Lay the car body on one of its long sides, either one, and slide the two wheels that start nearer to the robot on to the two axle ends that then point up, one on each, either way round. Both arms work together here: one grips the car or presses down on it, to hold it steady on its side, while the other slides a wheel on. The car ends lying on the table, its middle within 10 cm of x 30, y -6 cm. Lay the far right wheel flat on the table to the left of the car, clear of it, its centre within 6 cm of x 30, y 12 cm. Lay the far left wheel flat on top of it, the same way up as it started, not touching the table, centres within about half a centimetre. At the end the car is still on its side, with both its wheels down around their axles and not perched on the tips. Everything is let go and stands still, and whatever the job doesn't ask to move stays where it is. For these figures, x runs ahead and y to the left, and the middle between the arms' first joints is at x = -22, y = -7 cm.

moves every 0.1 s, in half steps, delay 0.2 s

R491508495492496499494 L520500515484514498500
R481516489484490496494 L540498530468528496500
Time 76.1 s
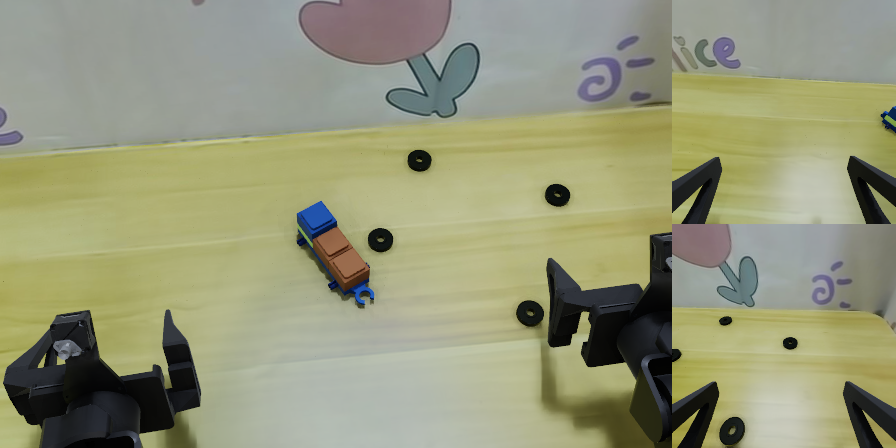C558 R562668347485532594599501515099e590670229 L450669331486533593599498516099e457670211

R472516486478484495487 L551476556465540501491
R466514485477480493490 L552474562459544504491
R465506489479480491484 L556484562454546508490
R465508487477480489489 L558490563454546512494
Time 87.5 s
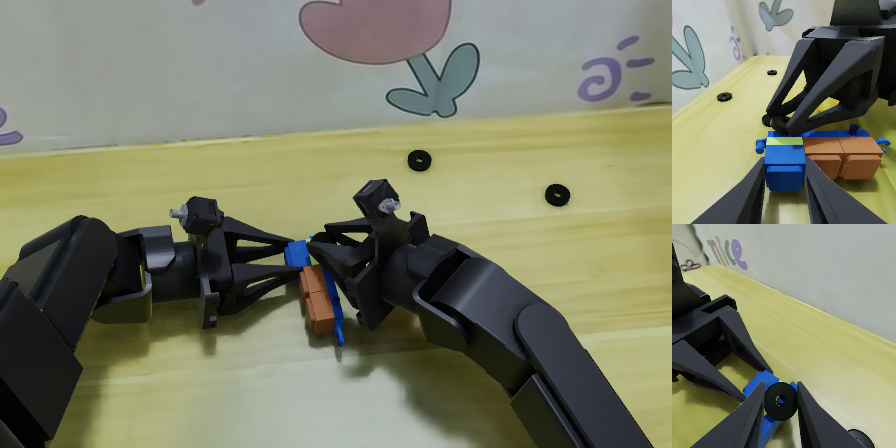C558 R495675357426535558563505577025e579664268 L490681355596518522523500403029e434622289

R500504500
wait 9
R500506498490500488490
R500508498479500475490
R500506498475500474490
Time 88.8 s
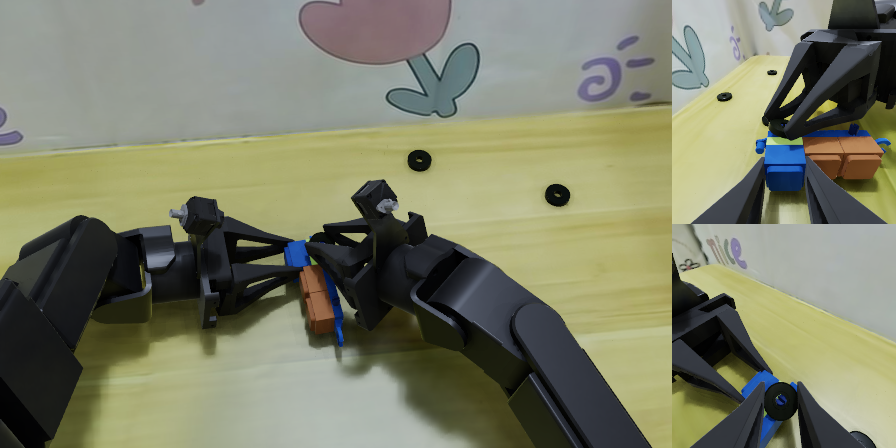C558 R495676357427537558563505577025e578664269 L490681355596518523523500403029e434622289

R502504498477500475490 L501502496
R503502496488500486521 L503502496
R502500498496500499521
R504500499500500502518e512498502
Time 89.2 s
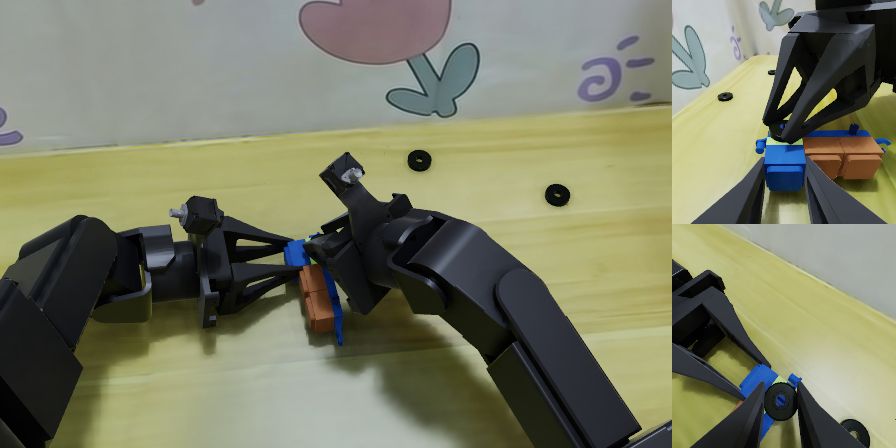C558 R494677357436559550564504576026e574662274 L490681355596518523523500403029e434622289

R504500499 L501502496
R507500497 L501502496
R510500499 L503502496
R510498501
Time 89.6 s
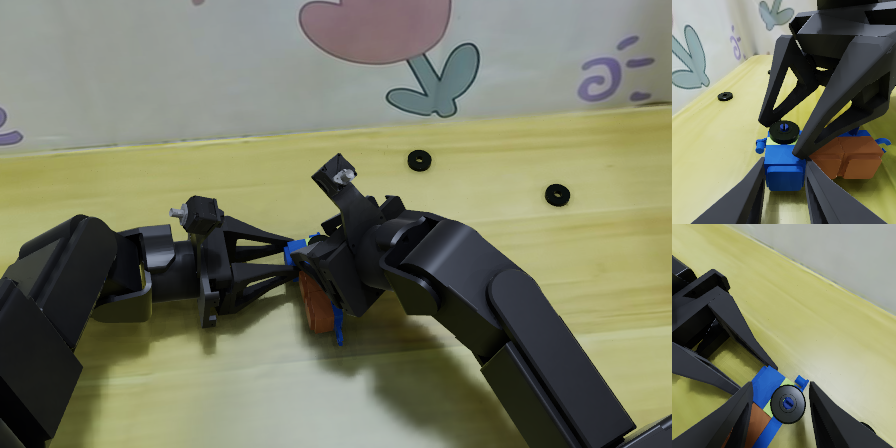C558 R493677357436559549564505577044e574661274 L490681355596518523523500403029e434622289

R514488500 L503502496
R519478497 L503502496
R521456491 L503502496
R523444483 L503502496
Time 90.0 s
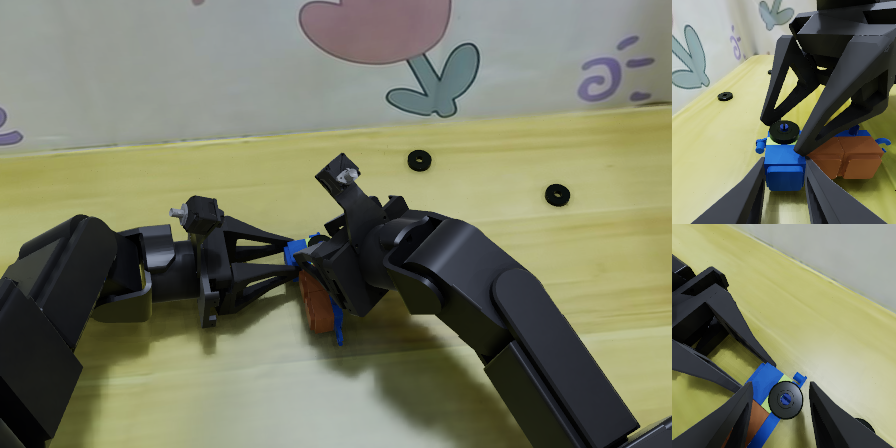C558 R494677356436560549564506577044e575661274 L490681355596518523523500403029e434622289

R551462507501476492514 L501502496
R580486532499452482514e595436588 L501502496
R607524574504470474511 L503502496
R591554569503488480505 L503502496
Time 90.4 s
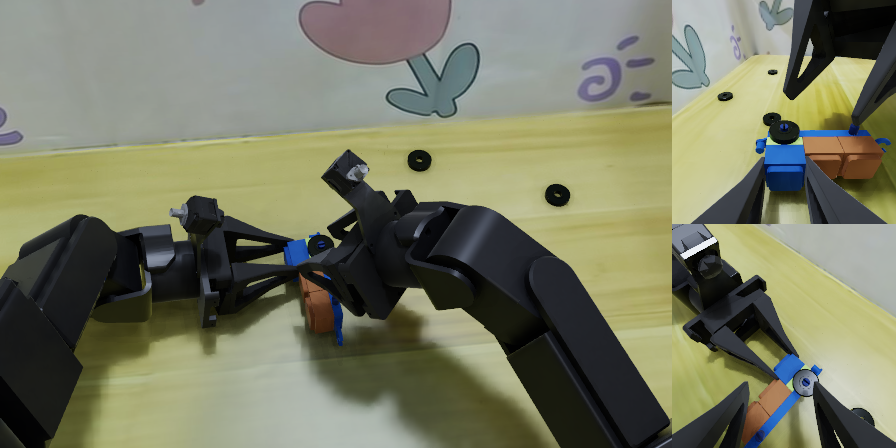C558 R497670351429561536549506587054e580660276 L490681355596518523523500403029e434622289

R535574521495494491500
R513566508493498495500
R503538507
R501526508
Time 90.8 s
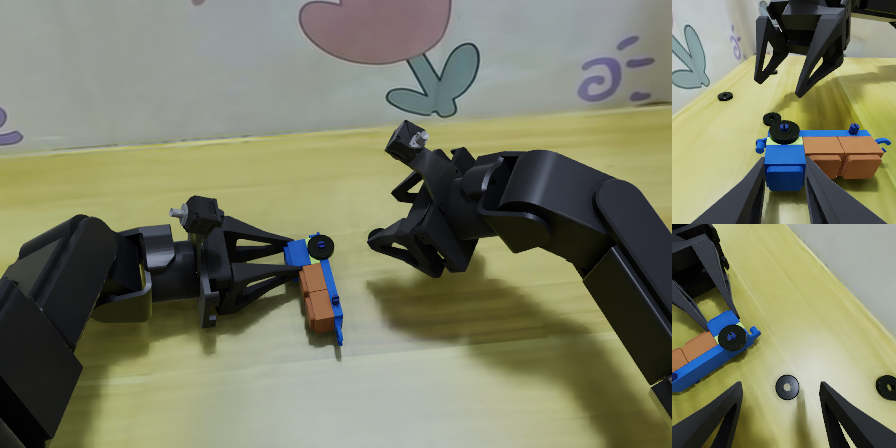C558 R512677362432566530540500591061e592650288 L490681355596518523523500403029e434622289

R495510505 L503502496
R495502503
R493498503 L501502496
R493498503
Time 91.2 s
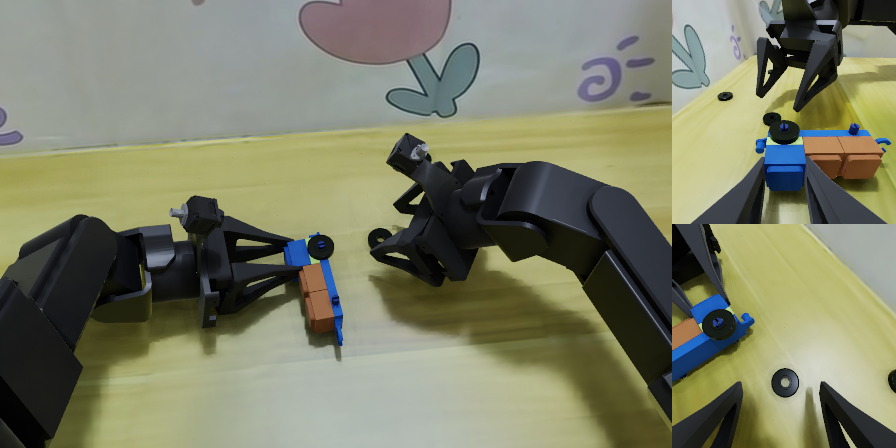C558 R513681362432568529541501591061e592650288 L490681355596518523523500403029e434622289

R493498503 L501502496
R493498505 L503502496
R495498503
hold
hold
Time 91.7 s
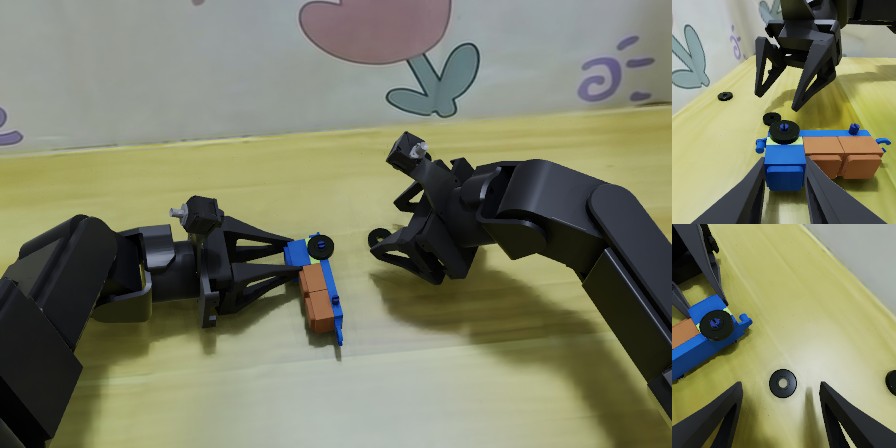C558 R513681363433568530541501591061e592649289 L490681355596518523523500403029e434622289

hold
hold
hold
hold
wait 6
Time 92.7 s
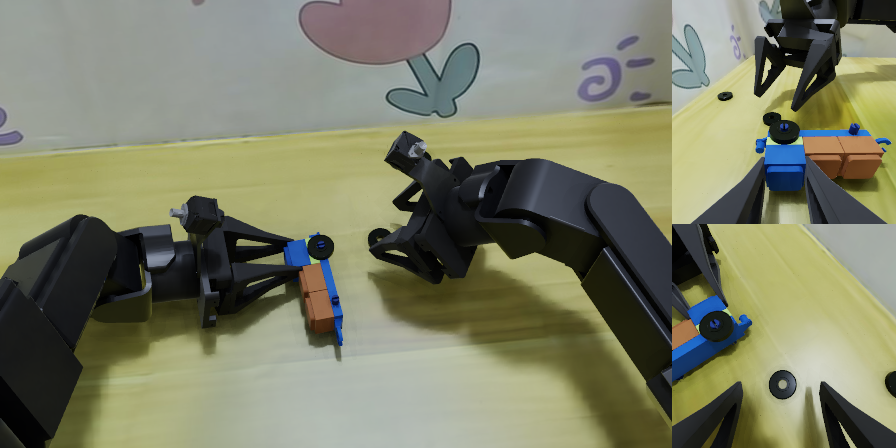C558 R512681363433568529541501591061e592649289 L490681355596518523523500403029e434622289

hold
R493512503
R485522506
R485528504
R490528503
R500524502
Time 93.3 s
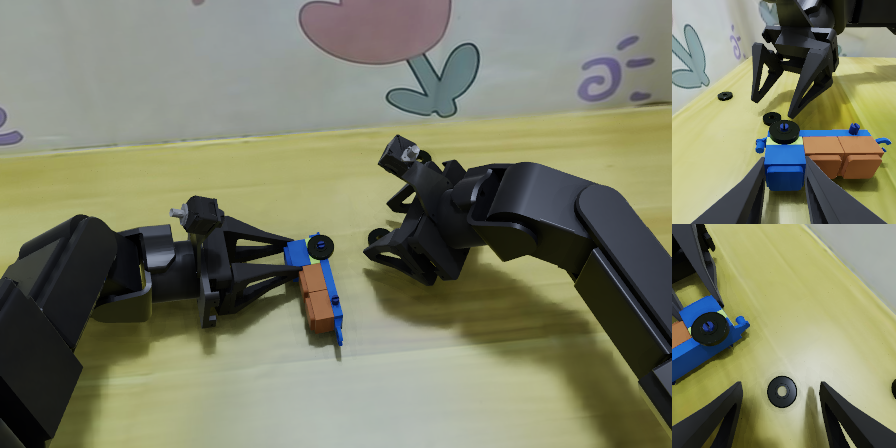C558 R510684364432568530540500592061e591649290 L490681355596518523523500403029e434622289

R502518500
R502510500
R502510500
R502510500
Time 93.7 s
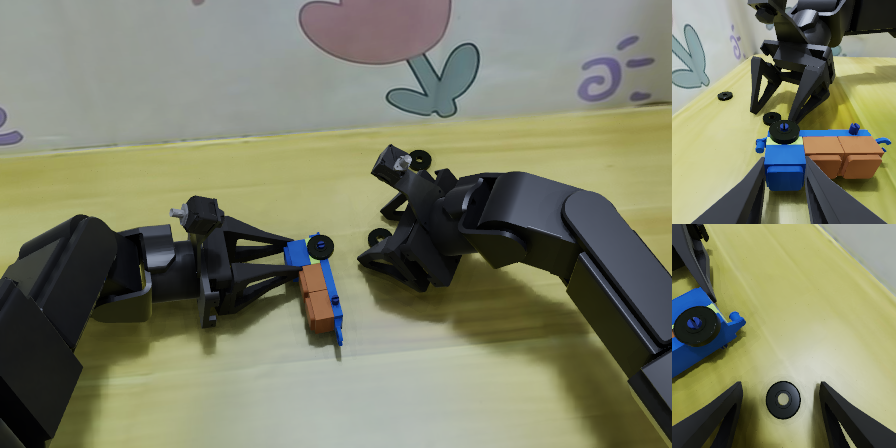C558 R509687364432568530540500591061e589649290 L490681355596518523523500403029e434622289

R502510498
R503510496498500498460
R503508496498500498460
R503508496498500498460
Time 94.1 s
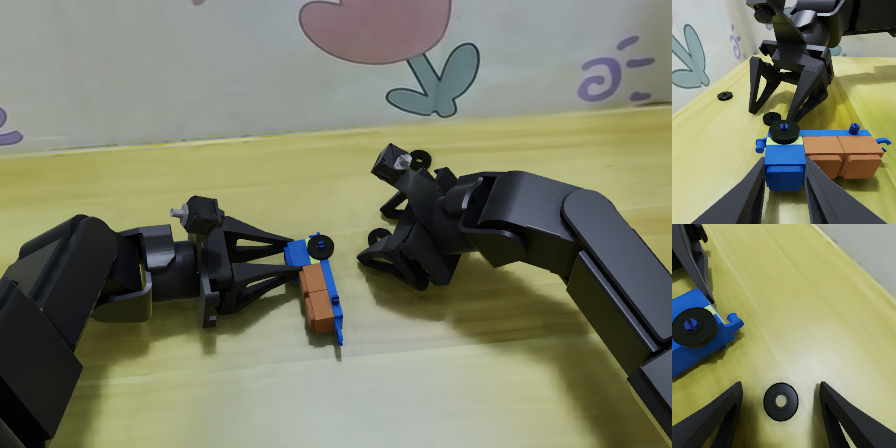C558 R509687365432567530540500592054e589649291 L490681355596518523523500403029e434622289

R506510499498502500473
R506510499498502500475
R506510499498502498475
R506508499500502498475
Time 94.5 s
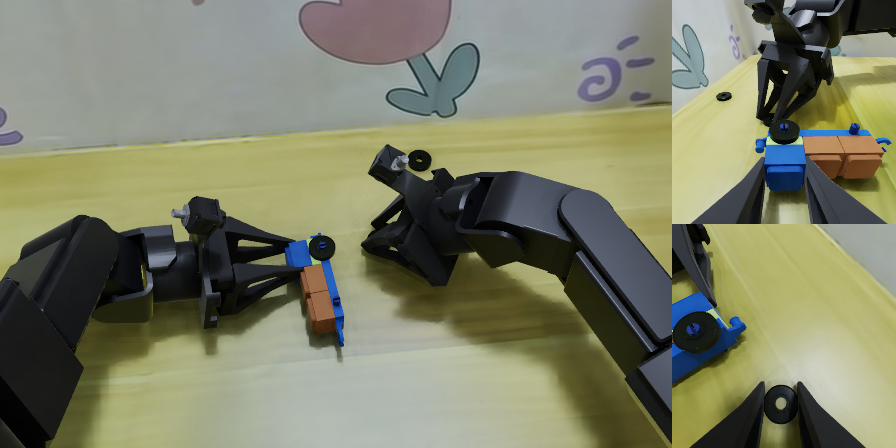C558 R509687364432567529540500592025e589649291 L490681355596518522523500403029e434622289

R506496499
R507484497
R502464486
R497446477
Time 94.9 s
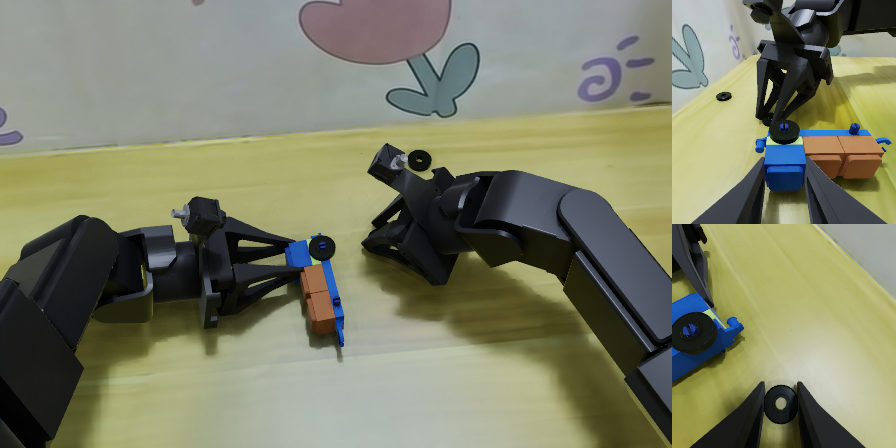C558 R509687365434568530540499591025e589649290 L490681355596518522523500403029e434622289

R490420458505500511490
R491400446508504515490
R489408424520518531490
R489426408526530544490
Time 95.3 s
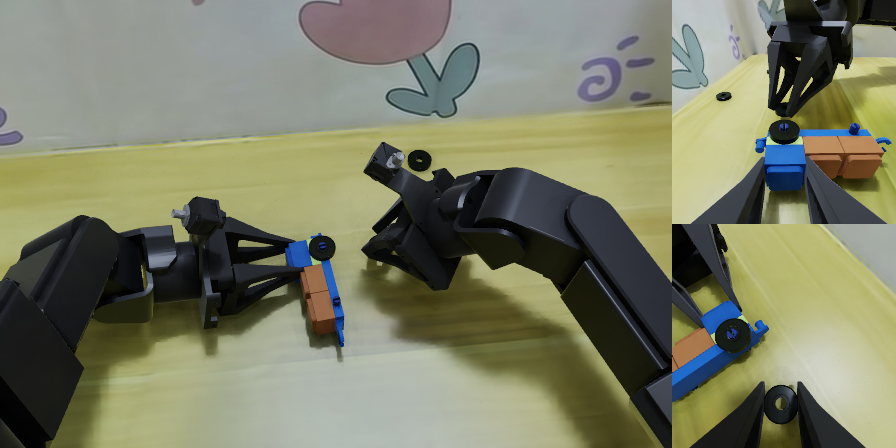C558 R508680358435570529542502591025e590653284 L490681355596518522523500403029e434622289

R490456402525528540490
R479458418525524536490
R476456454518514527490
R481468477512508518490
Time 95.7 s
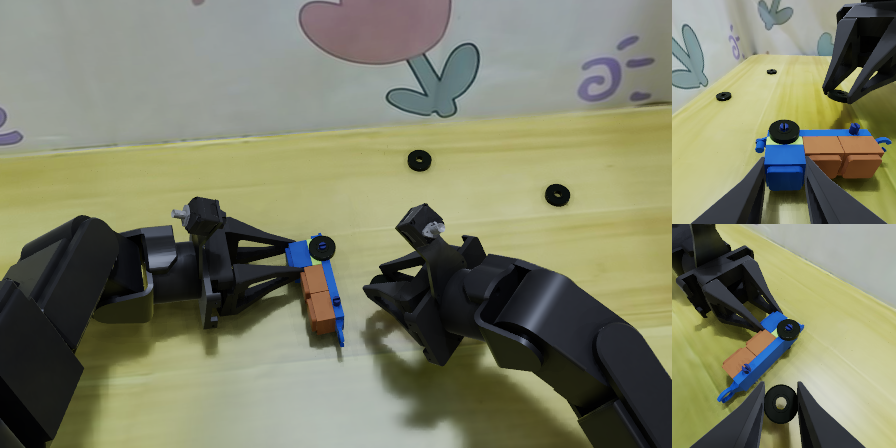C558 R508674343430550551560501580025e591665261 L490681355596518522523500403029e434622289

R490484499509506509490
R486492498503502507490
R488498498
R488500500
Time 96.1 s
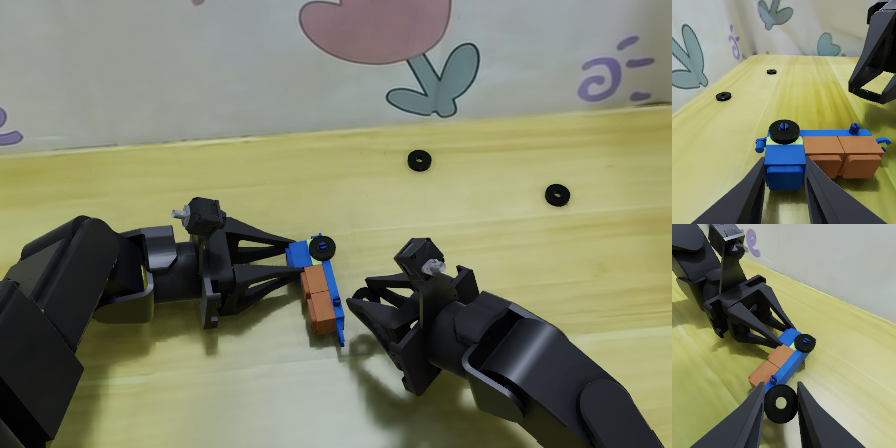C558 R505671339429539559564501577025e588668253 L490681355596518522523500403029e434622289

R490500501
R490498501
R488494500
R488494500
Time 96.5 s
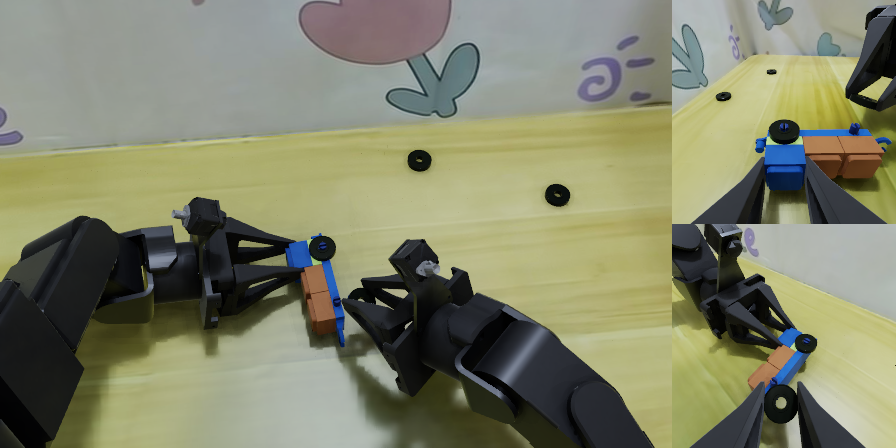C558 R504672340429539559565502576025e586668253 L490681355596518522523500403029e434622289

R490492499
R492488499
R494488499
R494486499
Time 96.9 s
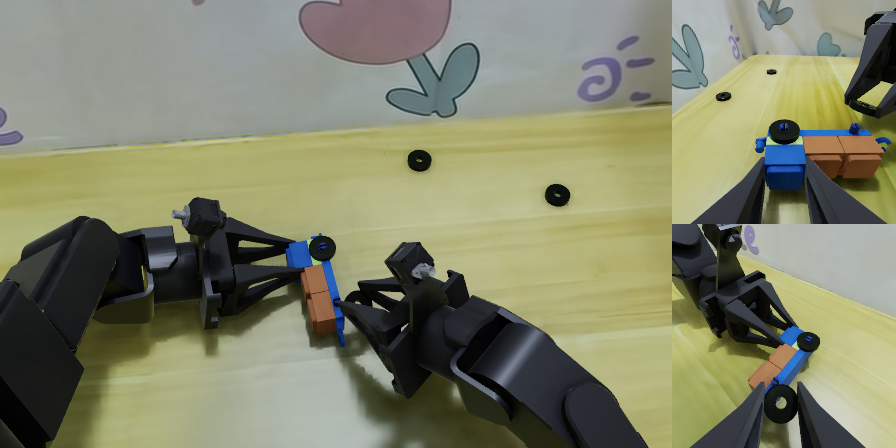C558 R503674340429539559565502576025e586668253 L490681355596518522523500403029e434622289

R494488499
R494488499
R496490499
R498492500
R498494500
R498494500
R498494500
R500494500
R500494500
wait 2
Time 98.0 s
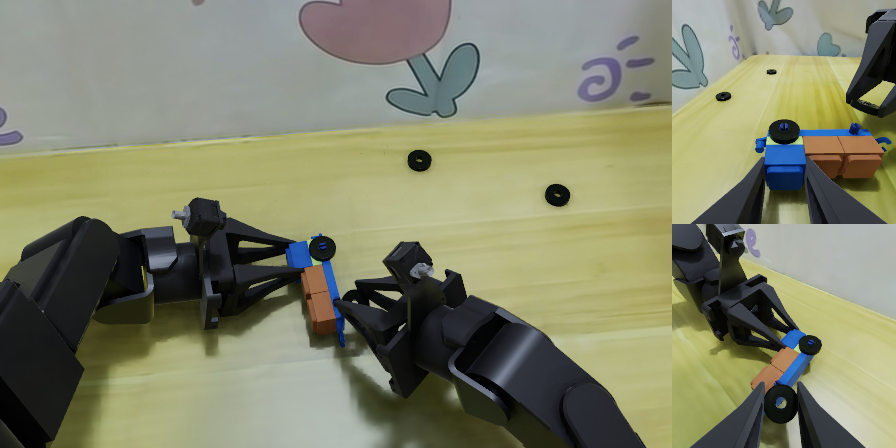C558 R502673340429538559565502576025e585669253 L490681355596518522523500403029e434623289

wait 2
R495502503
R491504507
R487508508
R489514507
R493524505
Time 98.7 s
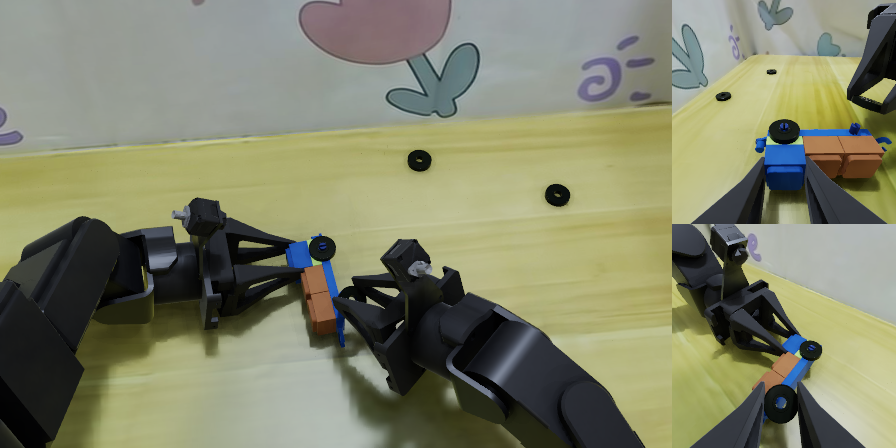C558 R501671340428537559564502576025e585668253 L490681355596518522523500403029e434623289

R497524504
R495520503
R497516504
R498516502
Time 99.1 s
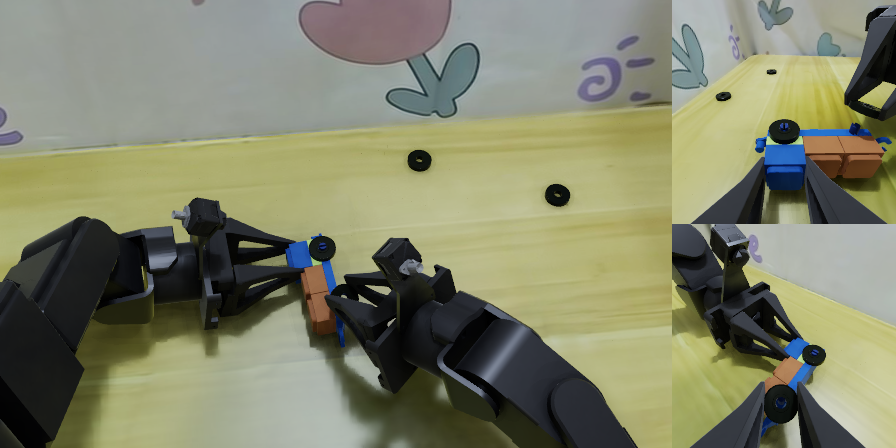C558 R500672341428537559564502577025e584668254 L490681355596518522523500403029e434623289

R502516502
R502514502
R502510502
R500506502
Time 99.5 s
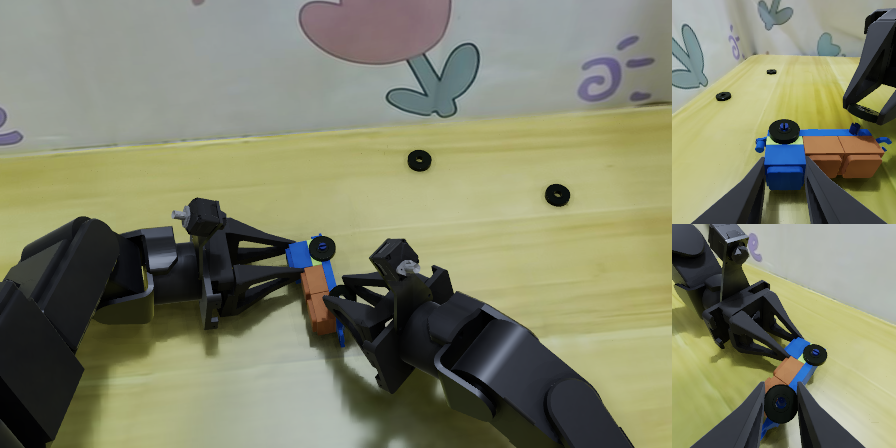C558 R499673341428537559564502576025e583668254 L490681355596518522523500403029e434623289

hold
hold
hold
hold
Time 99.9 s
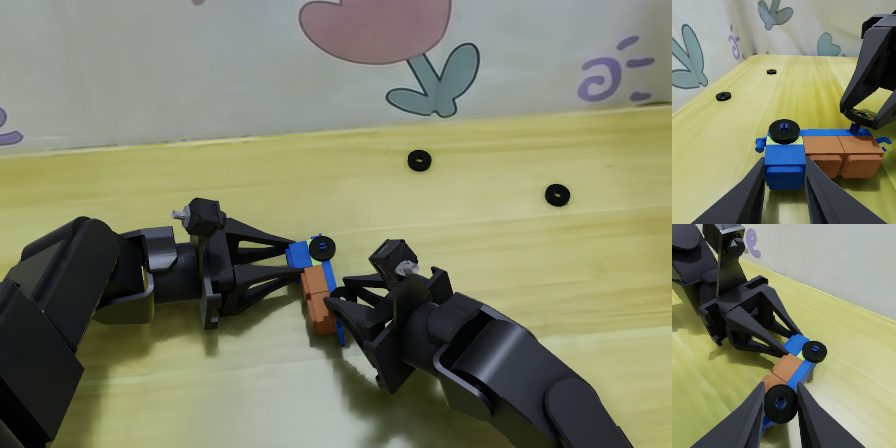C558 R500674341429538559565502576025e583668254 L490681355596518522523500403029e434623289

R498502500
R496504499
R496506499
R496506501
R497506504
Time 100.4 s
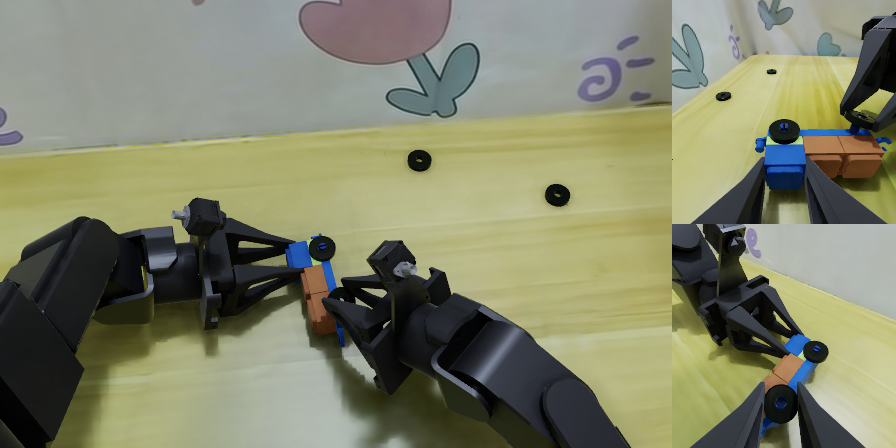C558 R499674341429538559565502576025e583668254 L490681355596518522523500403029e434623289

R497506504
R495506503
R496508501
R498506502
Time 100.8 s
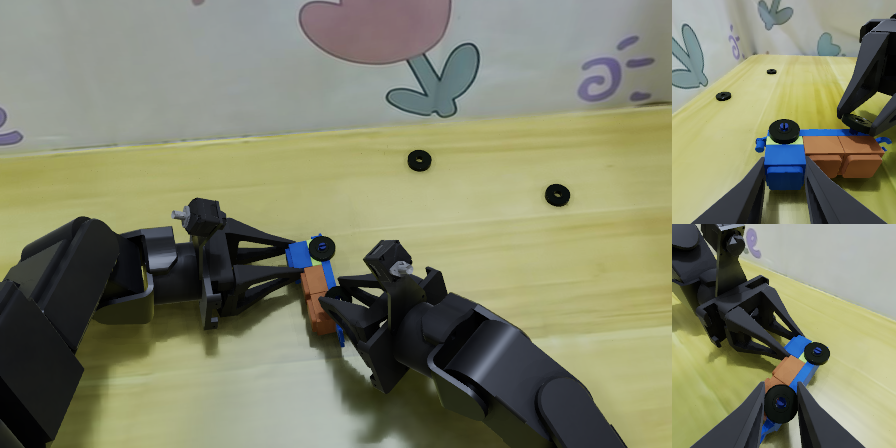C558 R498675342429537559565502576025e583668255 L490681355596518522523500403029e434623289

hold
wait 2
R500506500490500486490
R500508500479500475490
R500506498477500475490
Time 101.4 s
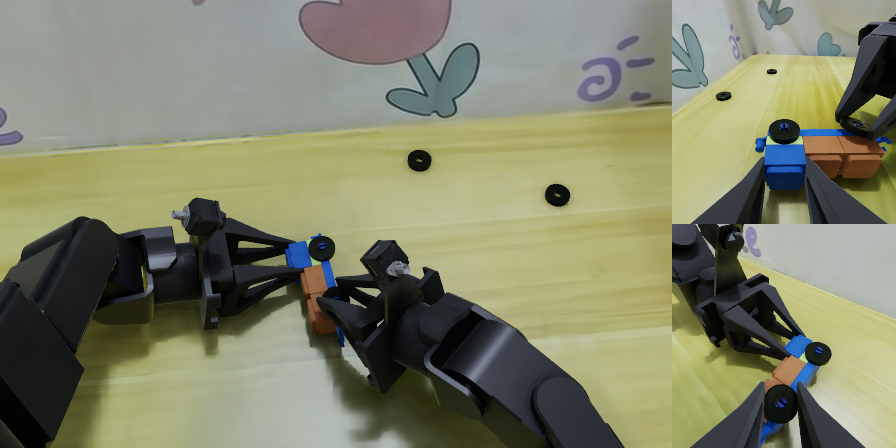C558 R498676342430540559565502576025e582668256 L490681355596518522523500403029e434623289

R503506496477500475490
R503504496486500486521
R501500496496500497521
R503504496498500502518
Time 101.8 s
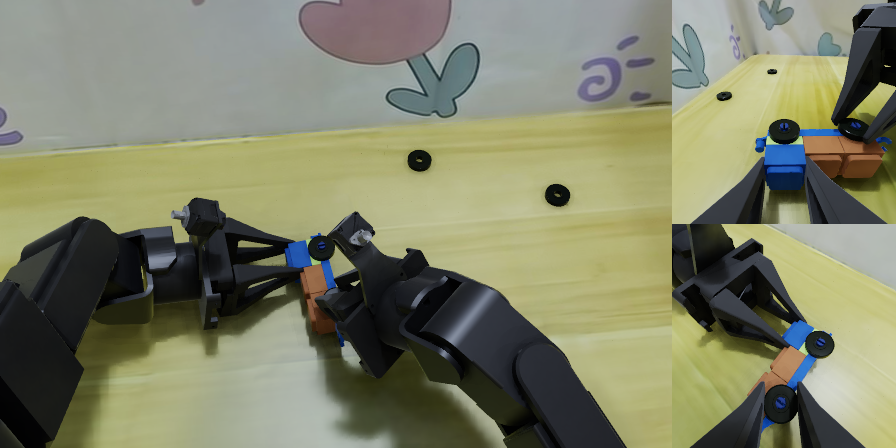C558 R498677343439561551565501576026e578667261 L490681355596518523523500403029e434623289

R503504494e510498501
R503504494
R507504497
R510502501
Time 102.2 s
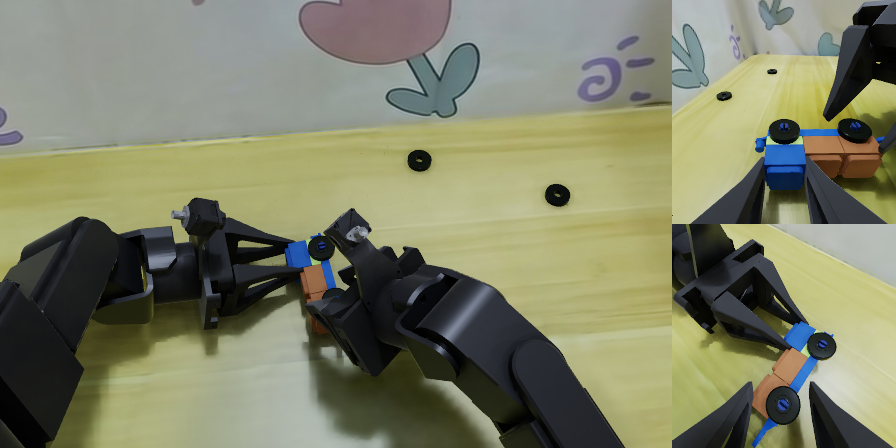C558 R497677342439561550565502576044e577667262 L490681355596518523523500403029e434623289

R512492498
R517482494
R523460491
R526442490
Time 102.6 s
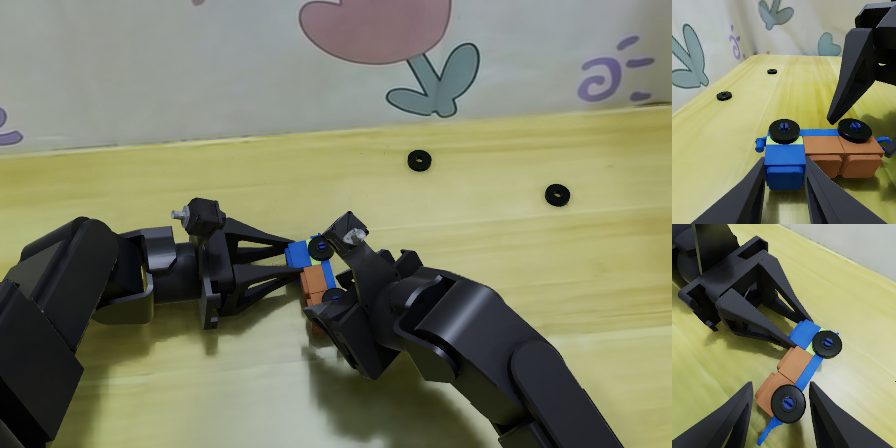C558 R497677341439562549565503576044e578667262 L490681355596518523523500403029e434623289

R562456517504514501500
R595478542502524498500
R617502555501530496507
R617508559499532496507
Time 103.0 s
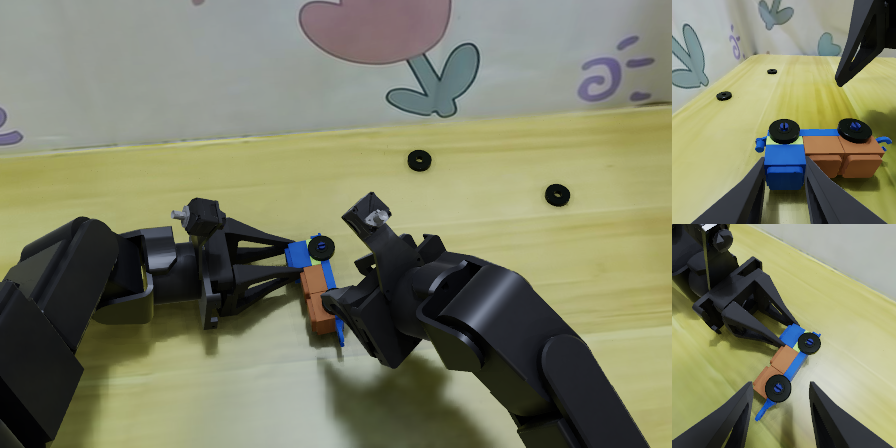C558 R504669342442562552568502573044e580667262 L490681355596518523523500403029e434623289

R611512558498532498506
R609516560498530498500
R614524563495532495505
R617522569495532493500
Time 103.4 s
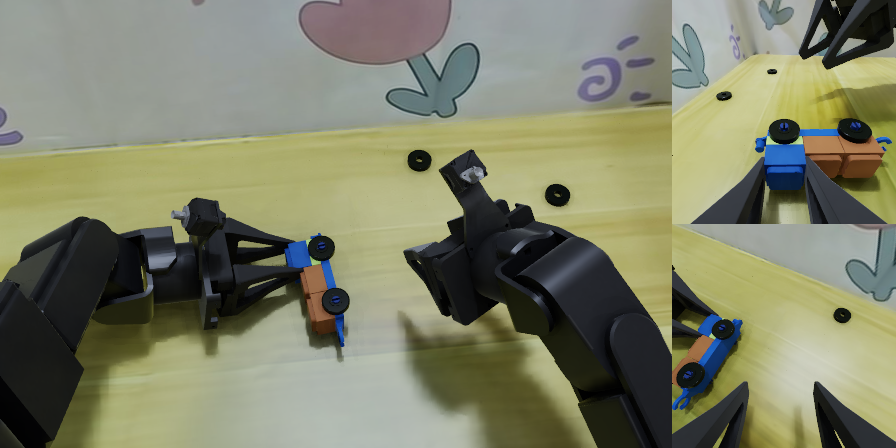C558 R524670353454563562582502558052e587666261 L490681355596518523523500403029e434623289

R613516573499532494505
R615518571497532495500
R601524559495528495500
R589522553497524495500
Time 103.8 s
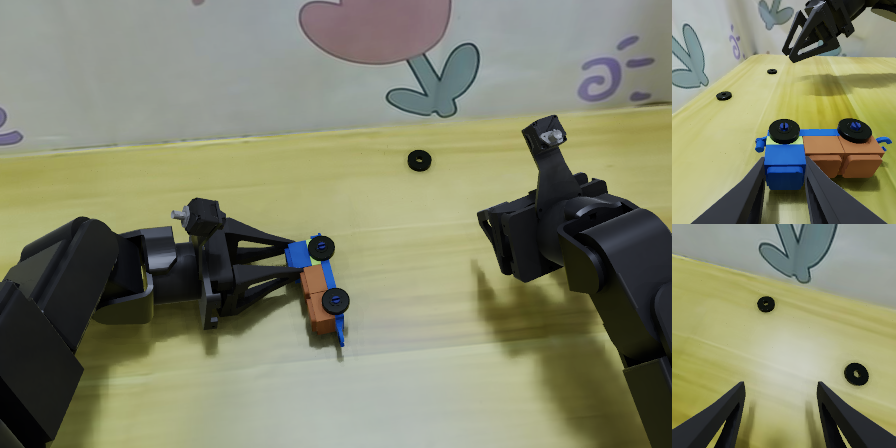C558 R545674366469566569592502539057e591664264 L490681355596518523523500403029e434623289

R561522539498516498500
R544524530498512498500
R526524518498506498500
R516520514
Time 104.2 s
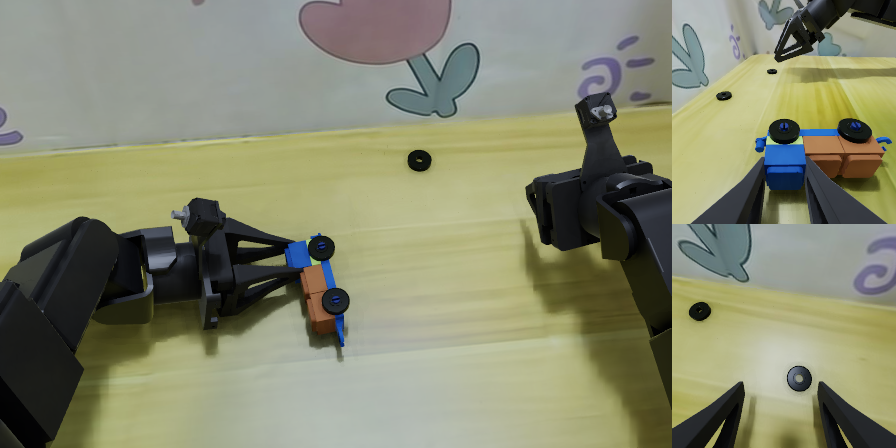C558 R557678375479567571596502527058e593662268 L490681355596518523523500403029e434623289

R515510510
R513502506
R513496506
R513494506
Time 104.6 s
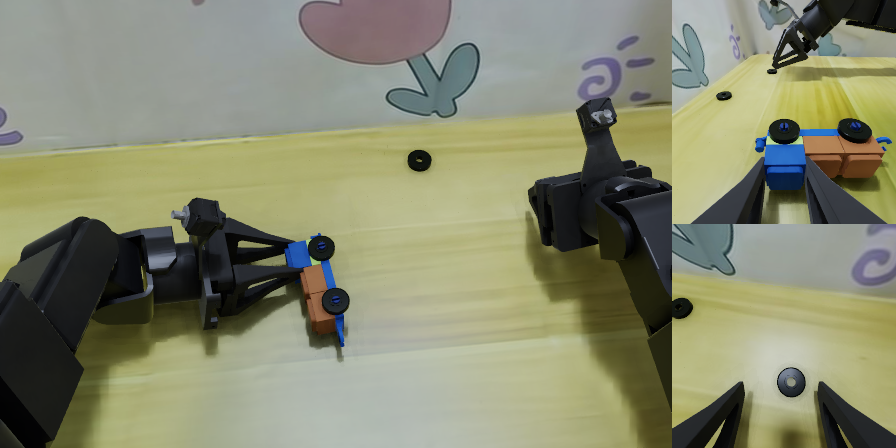C558 R559682376480568570597502526058e593661269 L490681355596518523523500403029e434623289

R513494506
R513494506
R511496506
R508496503
R504500501
hold
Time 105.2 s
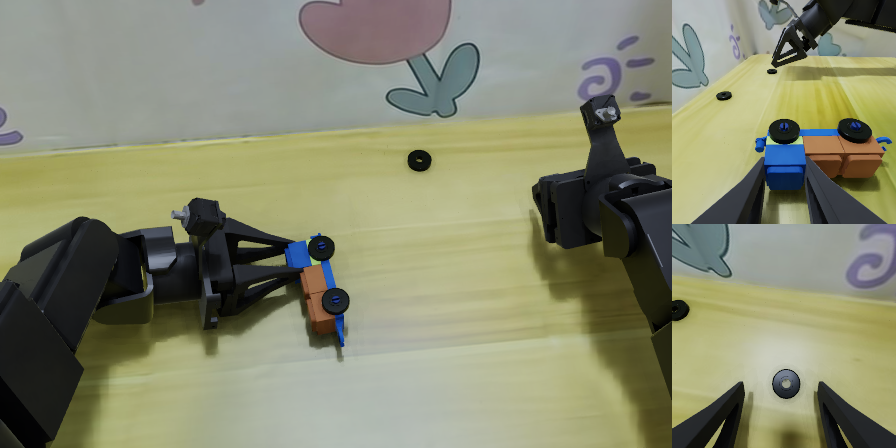C558 R560682377481568571597501525058e594661269 L490681355596518523523500403029e434623289

hold
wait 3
R499510510
R497520518
R498528516
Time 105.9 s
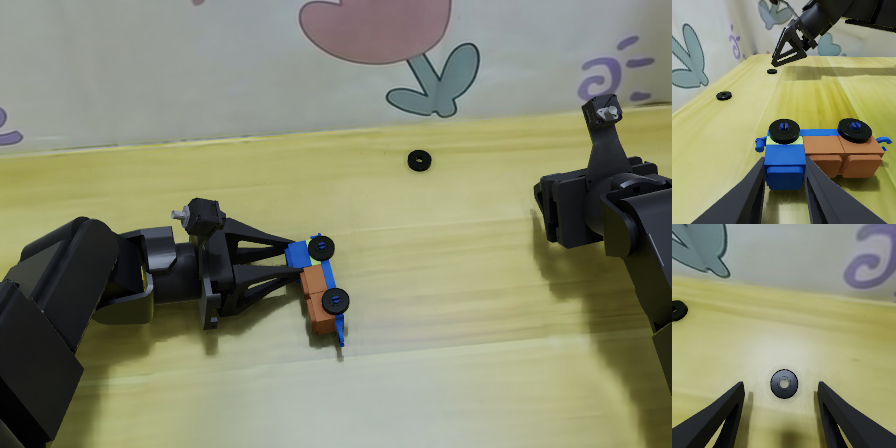C558 R560682377481568571597501525058e594661269 L490681355596518523523500403029e434623289

R493530507
R492528501
R490520499
R490512499
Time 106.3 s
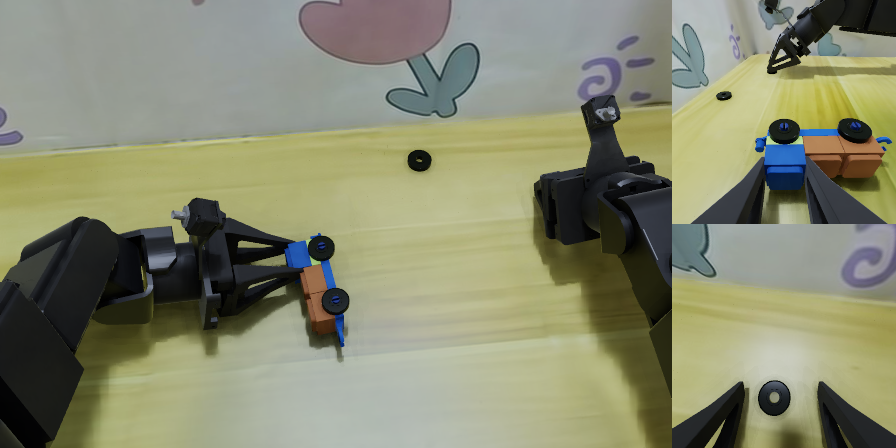C558 R561686380482567572597501524058e593660271 L490681355596518523523500403029e434623289

R488508498
R488508496
R488508496
R488508496498498500460 L500500500500500498523
